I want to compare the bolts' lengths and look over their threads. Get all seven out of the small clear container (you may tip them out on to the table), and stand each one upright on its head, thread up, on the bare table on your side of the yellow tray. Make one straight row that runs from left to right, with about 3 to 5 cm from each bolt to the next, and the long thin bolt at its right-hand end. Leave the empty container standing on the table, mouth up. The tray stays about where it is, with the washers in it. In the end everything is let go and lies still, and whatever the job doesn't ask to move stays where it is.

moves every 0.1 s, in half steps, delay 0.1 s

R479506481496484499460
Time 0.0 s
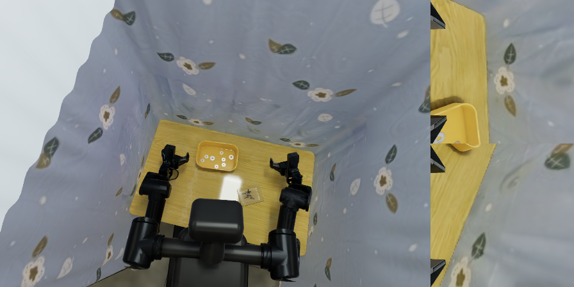C571 R589816338486557581598499518107e569783215 L453819349523558578596499472107e426785226

R458512462494468499460
R452516452493464497460
R454518450491464497460e559474461
R455518454491464497468e562472471
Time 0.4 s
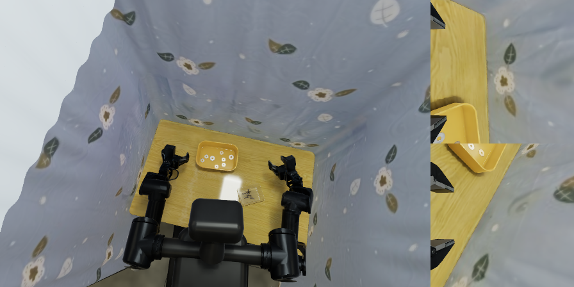C571 R579818330468560573591500541054e576781210 L453819349523558578596499472107e426785226

R461518455491462495480
R459518456491462495493
R464520459491464495500
R464522461491464497500
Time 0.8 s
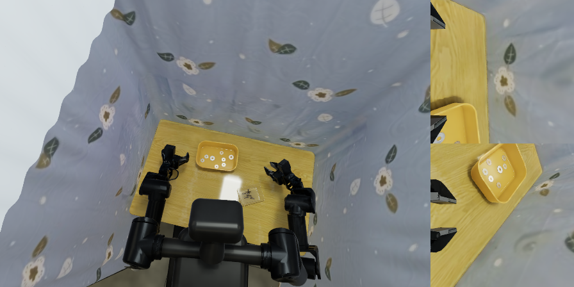C571 R571821321451565558577500564035e586776207 L453819349523558578596499472107e426785226

R466520463491464497500
R468520464490464498500
R469518468491464497500
R472516472493464497500
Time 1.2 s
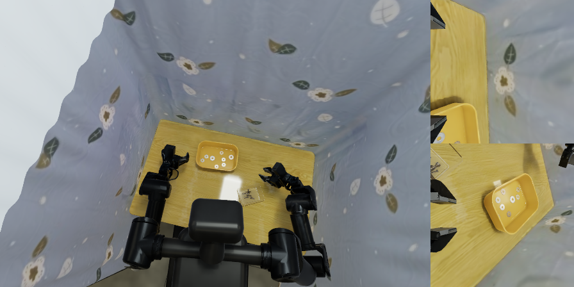C571 R563824314439569539557504582035e593772209 L453819349523558578596499472107e426785226

R474516472491462497500
R476516475491462497500
R479516479493464497500
R481516481493464497500
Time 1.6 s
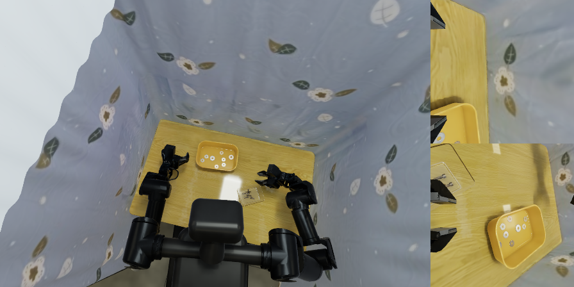C571 R557827307432571517533508594035e598770215 L453819349523558578596499472107e426785226

R483516482493464497500
R484514486493464497500
R486514488493466497500
R491508497498480498500
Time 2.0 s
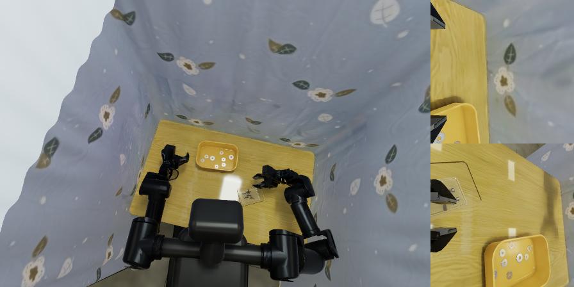C571 R554831303431573495507513599035e600769222 L453819349523558578596499472107e426785226

R493508497498482498500
R493510491496478499500
R493510495496478499500
R494504501498488498500
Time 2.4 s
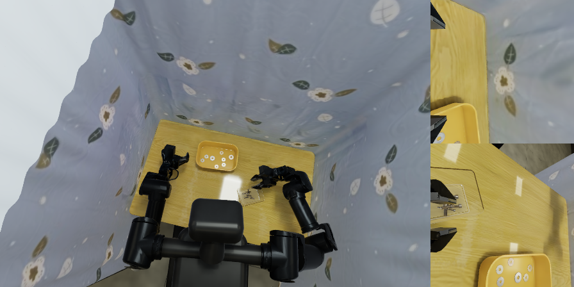C571 R553833301434573483493516598035e599769228 L453819349523558578596499472107e426785226

R494504501498486498500
R493508495496478499500
R491510497496476499500
R494506501498486500500
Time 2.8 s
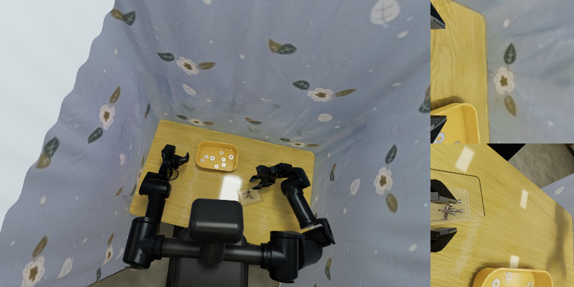C571 R552834300438573472480519596035e599769233 L453819349523558578596499472107e426785226

R497502505e508490515
R498500500e511490506
R504500499
hold
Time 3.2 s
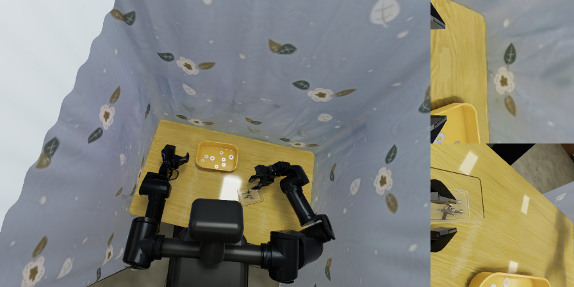C571 R551835300438573471478519596035e598768236 L453819349523558578596499472107e426785226

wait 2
R496516503
R494534503500496500500
R494540501
R496534501
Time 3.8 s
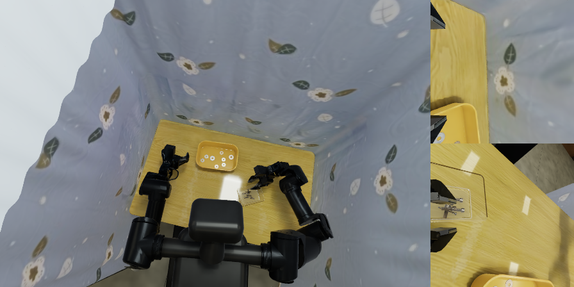C571 R551840300438573470476519595035e597769237 L453819349523558578596499472107e426785226

R498528500
R500516500e502496512
R500512500e504494512
R504514499
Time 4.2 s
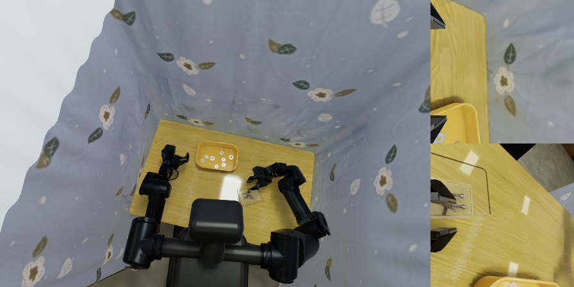C571 R550844301438573470476519595035e595770240 L453819349523558578596499472107e426785226

R502516500
R500516500
R500516500
R500516498
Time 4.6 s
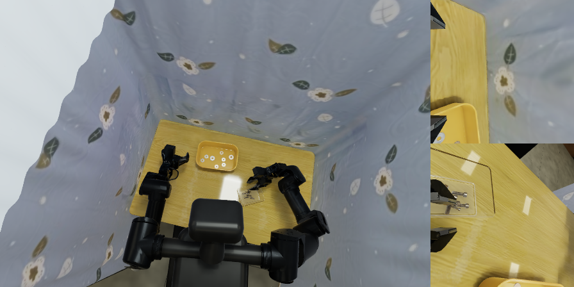C571 R551847301438573470476519595035e595770241 L453819349523558578596499472107e426785226

R498508498500500500464
R498504500500500500464
R498502500500500500477
hold
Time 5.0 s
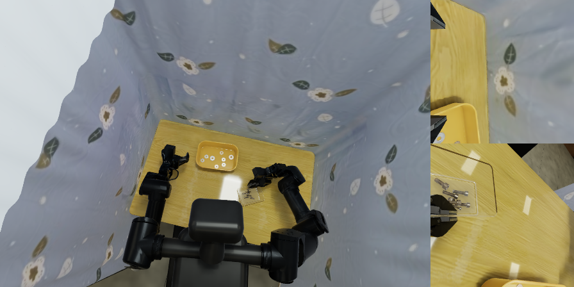C571 R551848301438573470477519595003e594770241 L453819349523558578596499472107e426785226

hold
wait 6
R488484504510510502498
R479468507523522505498
R482464501527524504498
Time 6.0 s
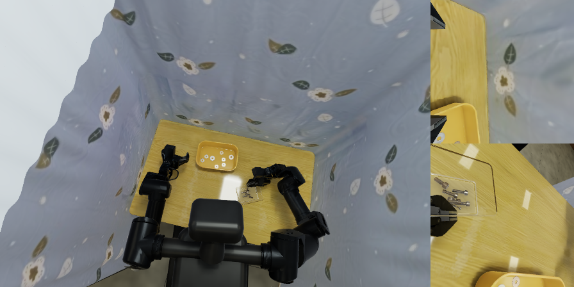C571 R548844303435574483485509598003e596769236 L453819349523558578596499472107e426785226

R487470494525522504498
R489472494527522502498
R493472493526524500498
R495474491526522498498
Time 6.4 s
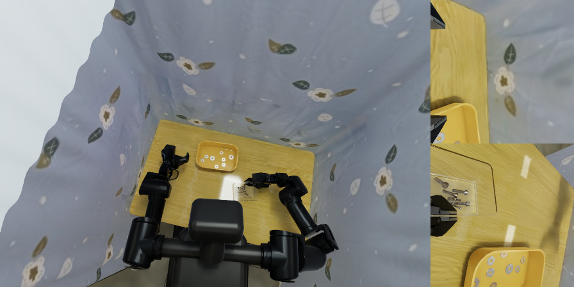C571 R545838305433574511503488599003e601767221 L453819349523558578596499472107e426785226

R496476488528520498498
R498478486528520498498
R502480486526520496498
R504482485527520494498
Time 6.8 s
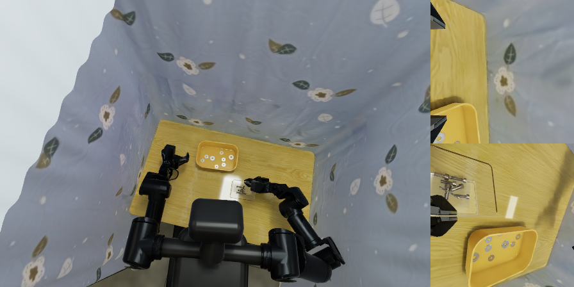C571 R544833305439570537518466592003e603764208 L453819349523558578596499472107e426785226

R506482485527520494498
R505486481527518492498
R506488483527518492498
R505490481527518492498
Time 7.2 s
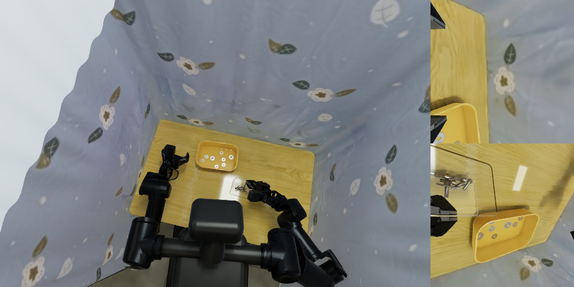C571 R546829304450562561527445579003e601762197 L453819349523558578596499472107e426785226

R510490482527518490498
R511492482527518488498
R512494484528516488498
R511496482528514486498
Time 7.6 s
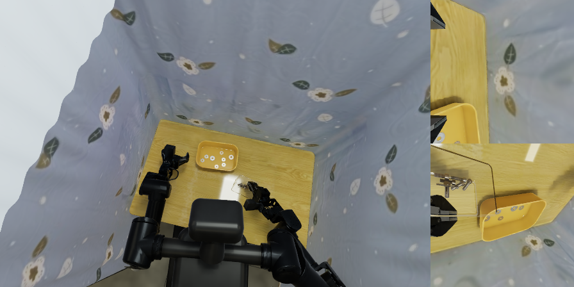C571 R549827302465549580530425559003e596760188 L453819349523558578596499472107e426785226

R515500480526514484498
R517502479526514484498
R517502481526514484498
R519502481526512484498
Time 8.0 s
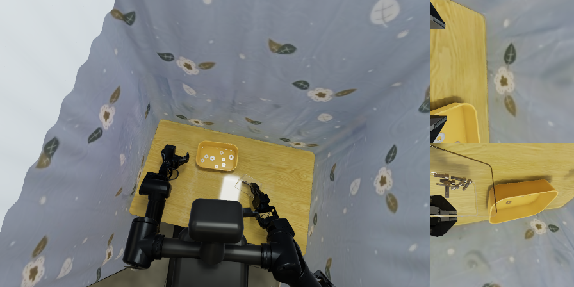C571 R553825300479534592524411538003e591761182 L453819349523558578596499472107e426785226

R519502481526512482498
R524504482525510480498
R524502482527510480498
R519504503518506485498
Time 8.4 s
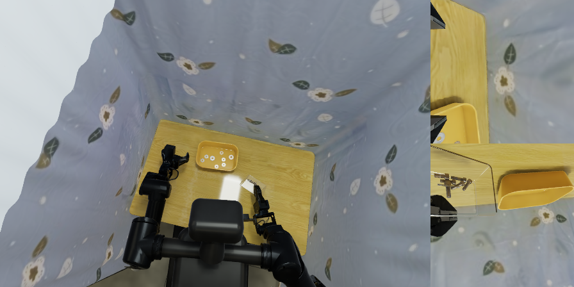C571 R558825296490515598512402516003e586763180 L453819349523558578596499472107e426785226

R508504525507502493498
R510494539509500495498
R508496539509500495498
R506498538507500493498
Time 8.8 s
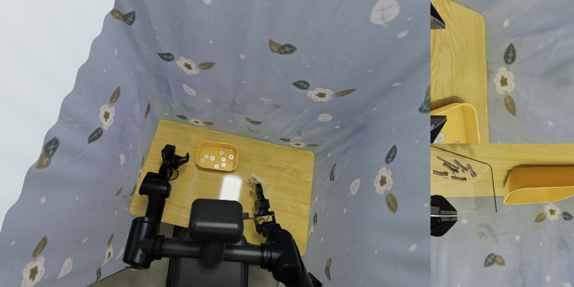C571 R559825301491510599508401511003e584766183 L453819349523558578596499472107e426785226

R506496538507500495498
R510496539509500495498
R508496539509500493498
R506498540507500495498
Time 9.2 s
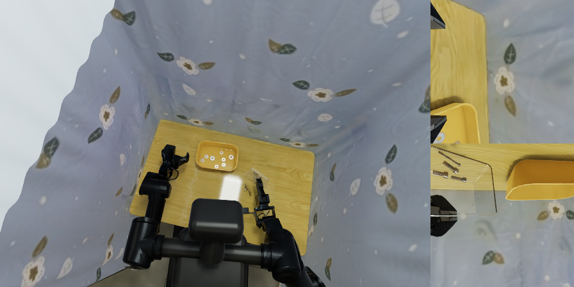C571 R560825308491505599503400505003e583770188 L453819349523558578596499472107e426785226

R508498539507500495498
R508496539509500495498
R505496536509500495498
R504498524505500495498
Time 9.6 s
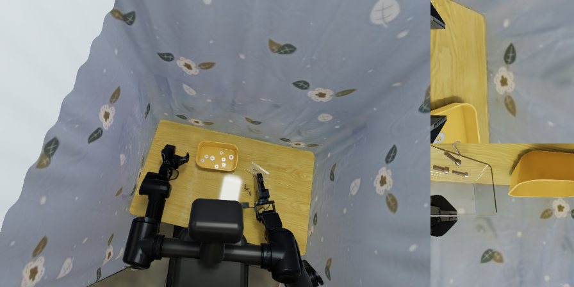C571 R561825315491500600499400499003e582773193 L453819349523558578596499472107e426785226

R503498520
R505498519504502497498
R505498519
R505500518504500497498
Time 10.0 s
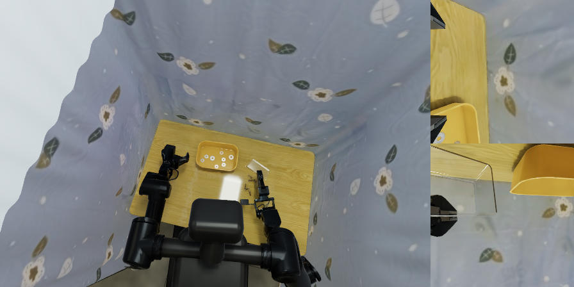C571 R562825319492498600497400497003e581775197 L453819349523558578596499472107e426785226

R504500512
R497492505515500490498
R488486498525500480498
R492496499514500488498
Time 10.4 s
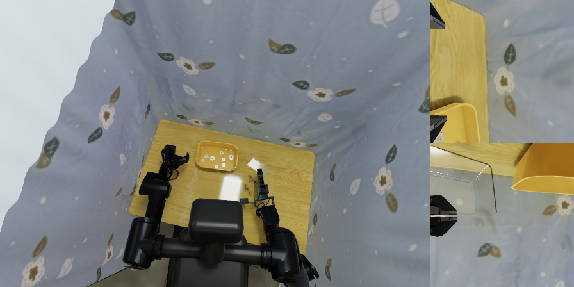C571 R561823319491487599489402486003e580777199 L453819349523558578596499472107e426785226

hold
R505500503
hold
hold
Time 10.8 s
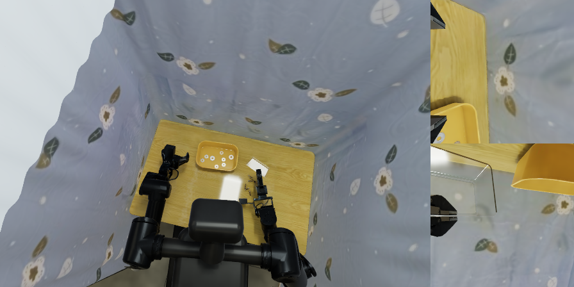C571 R560824320490486599488402485003e579777200 L453819349523558578596499472107e426785226

hold
R510490513487506510498
R520482523475510520498
R520472525475508524498
R522476525475508524498
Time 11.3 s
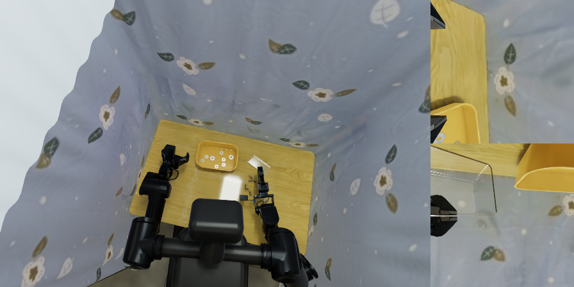C571 R563822324497501600500400501003e580776198 L453819349523558578596499472107e426785226

R524480525475508522498
R526480526475508524498
R530484528475510524498
R530484528477510524498
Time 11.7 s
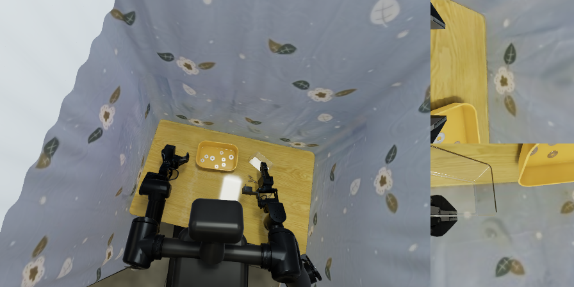C571 R568820329501522598519404521003e582775198 L453819349523558578596499472107e426785226

R531486530478510526498
R533488530478510526498
R533492530479510525498
R531494530479512525498
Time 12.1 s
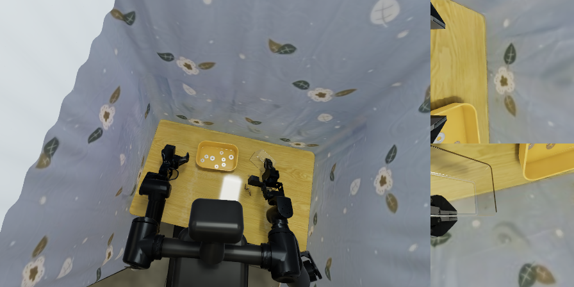C571 R574820334501540591539416537003e583776202 L453819349523558578596499472107e426785226

R531498530480512527498
R531498530480510529498
R534506525480510527498
R534510523480512527498
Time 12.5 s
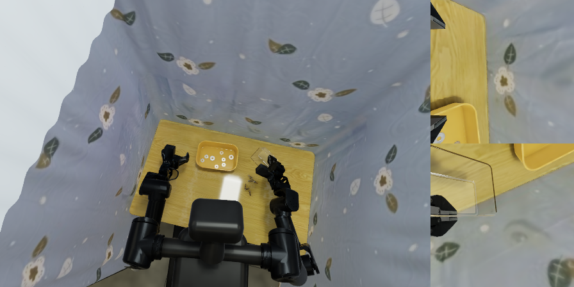C571 R581823339496558582560436548003e582778210 L453819349523558578596499472107e426785226

R532514522480512529498
R530514522480510529498
R529520518480510529498
R527522516482512529498
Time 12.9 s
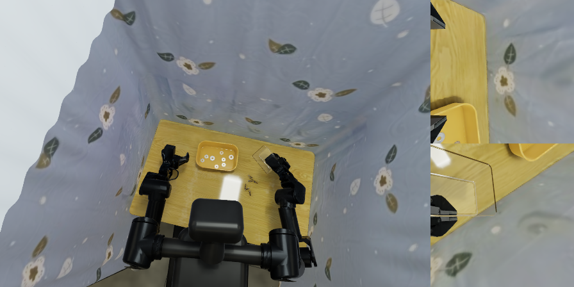C571 R585827341489567573574456552003e582779217 L453819349523558578596499472107e426785226

R524526513482512529498
R522528511482512531498
R522532509482512531498
R519534507483510533498
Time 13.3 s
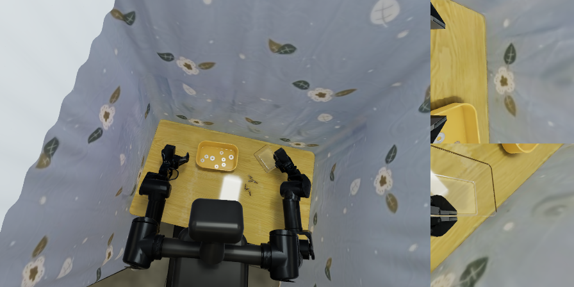C571 R589834342478573565585482550003e582779226 L453819349523558578596499472107e426785226

R515536504483510533498
R512536502484510529498
R507522503490508518498
R504518501492506515498
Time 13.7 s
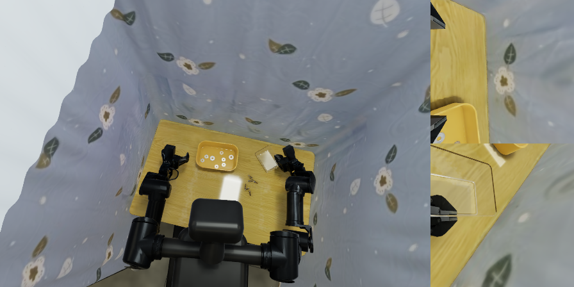C571 R591840342467574558589504545003e582779233 L453819349523558578596499472107e426785226

R500520498492504517498
R504520497492506515498
R502516500494504513498
R500514500496504511498
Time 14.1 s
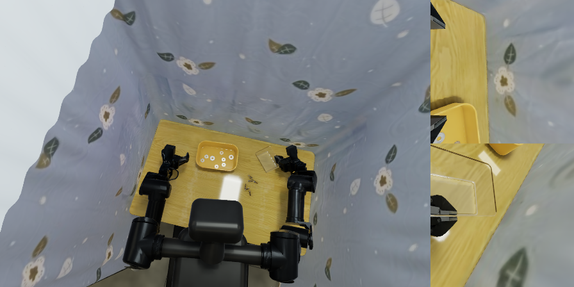C571 R591845342460573555589517542003e582778237 L453819349523558578596499472107e426785226

R500506502497502507498
R498506502
R500510502
R498512498
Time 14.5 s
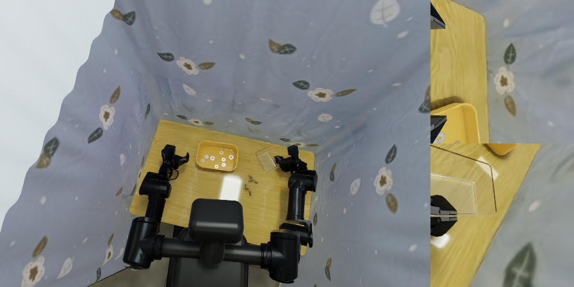C571 R591846342459573555589519541003e582777239 L453819349523558578596499472107e426785226

R498510498
R496506501
R498504500
hold
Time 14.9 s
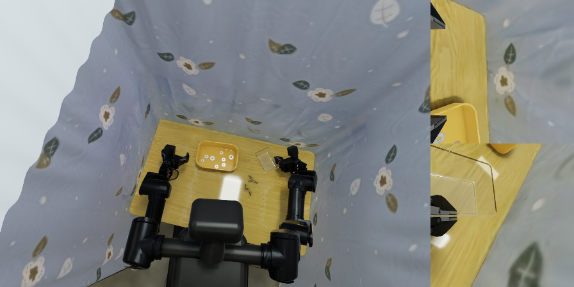C571 R591847342459573555589519541003e582777239 L453819349523558578596499472107e426785226

hold
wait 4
R498500498500500500524
R498500498500500500524
R505484491500500500518
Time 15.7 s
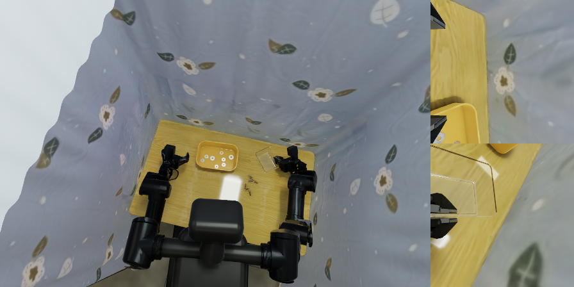C571 R591847342459573555589519541021e583777238 L453819349523558578596499472107e426785226

R512468484500500500505
R521444481
R523428478
R514448486502488486490
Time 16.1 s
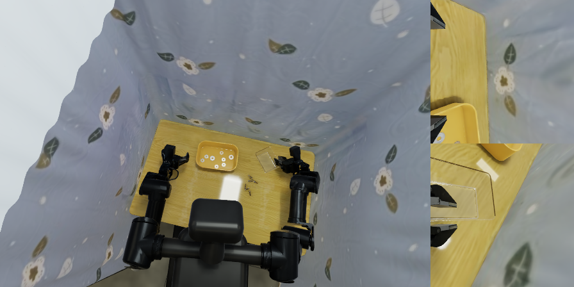C571 R593838338458573554589520541025e585777235 L453819349523558578596499472107e426785226

R504476489500476474489
R490492485498470472492
R485492484500470472500
R478496477498470474500
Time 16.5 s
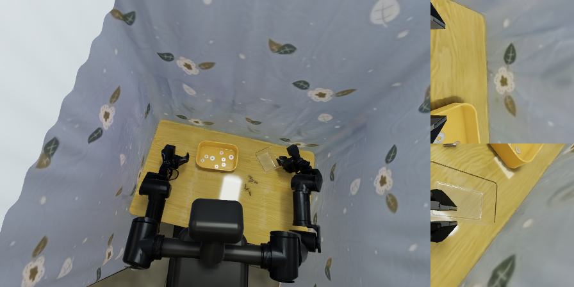C571 R592834336464580547582504557015e590775231 L453819349523558578596499472107e426785226

R472498472496468474500
R469500468496466474500
R467500467496466476500
R464502463497466478500
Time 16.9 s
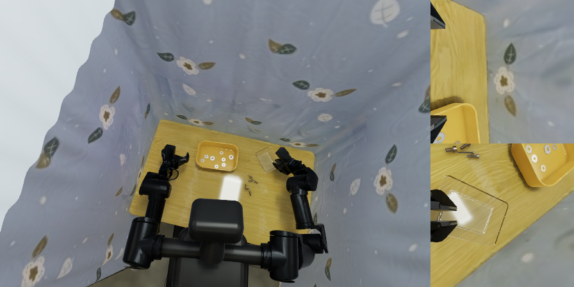C571 R585835329469588536564491576015e595772227 L453819349523558578596499472107e426785226

R460504461497466478500
R460508459495466479500
R458508460493464481500
R460508461493464481500
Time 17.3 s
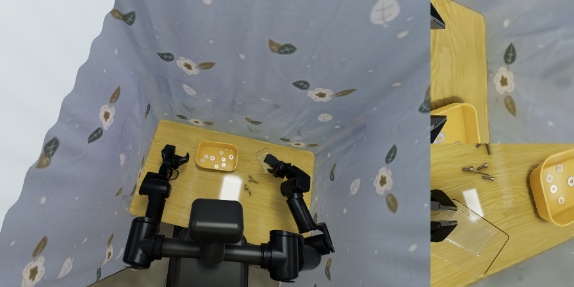C571 R577836322474593526544487589015e598770226 L453819349523558578596499472107e426785226

R460508463493464481500
R461506467493464483500
R465506471494464485500
R482502485497478492500
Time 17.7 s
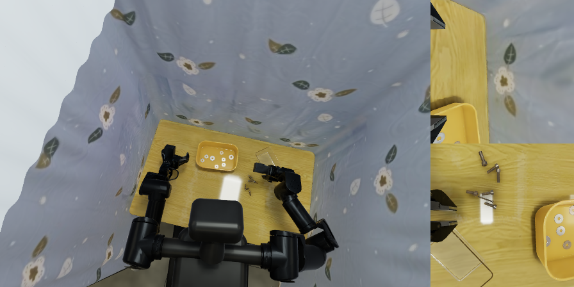C571 R569839314481597515519488598015e601767227 L453819349523558578596499472107e426785226

R484504488497480492500
R484504486495476491500
R484506484495476491500
R493504491495478491500
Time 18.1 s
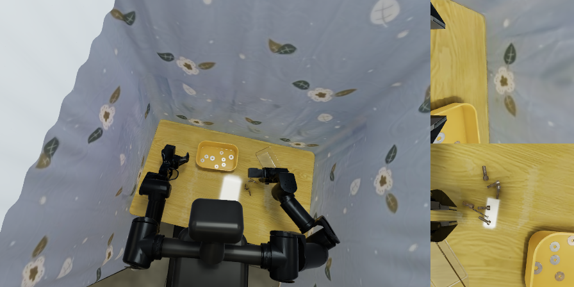C571 R566840311484598509503491600015e602766229 L453819349523558578596499472107e426785226

R493504491495480493500
R495504495497482494500
R497504494495484495500
R499506496493478493500
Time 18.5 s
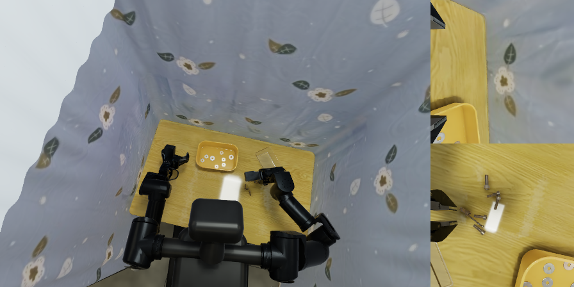C571 R564841309487599503489496599015e603765232 L453819349523558578596499472107e426785226

R498508498493470491500
R502504502495478493500
R505500503499492496500
R505498503
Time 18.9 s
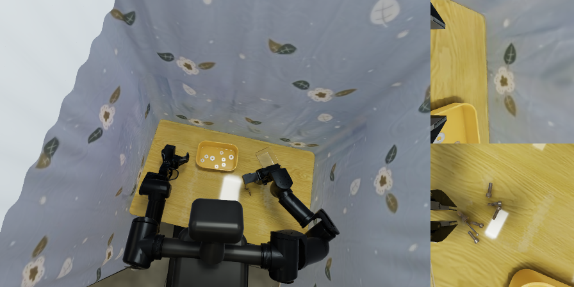C571 R563843308491600498474500597015e603764235 L453819349523558578596499472107e426785226

hold
R502498502
R502498502
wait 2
Re516480516
Re531460532
R507496503e534450541
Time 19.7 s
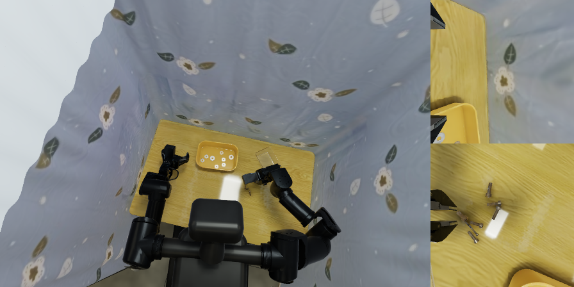C571 R563843308491600498475500597015e605761238 L453819349523558578596499472107e426785226

R505496503e531444546
R509498503e532438552
R512496502e530432554
R518498499e527428557
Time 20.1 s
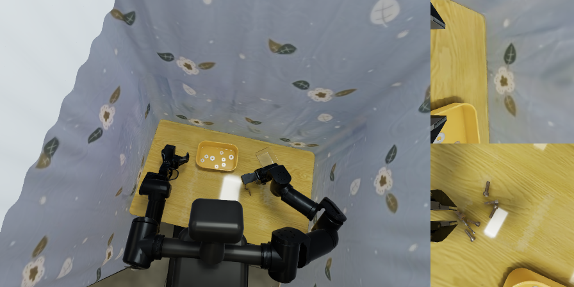C571 R561842309491600498472499596015e609754245 L453819349523558578596499472107e426785226

R518502495
R519504493498506498500
R517506489496506499500e514462524
R516508487498506498500e513464522
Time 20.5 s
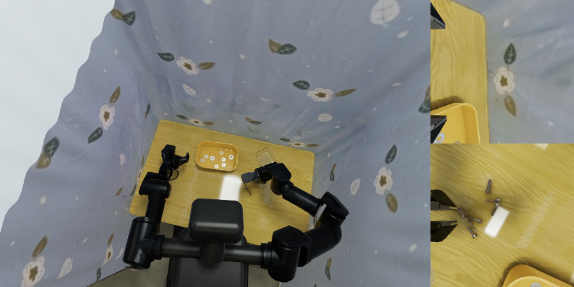C571 R560842309490599498472499596015e611750248 L453819349523558578596499472107e426785226

R523506493499506496500
R520508487498508498500
R512506488
R509504491
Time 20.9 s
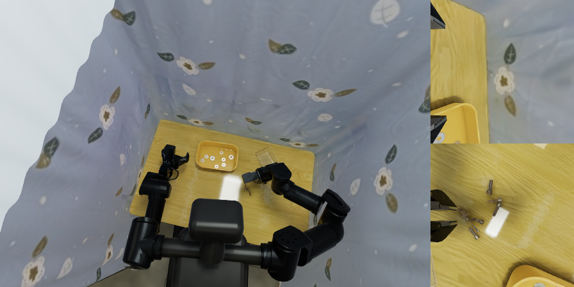C571 R563842309491600499474499597015e612747250 L453819349523558578596499472107e426785226

R505504493
R501504496
R501504496
hold
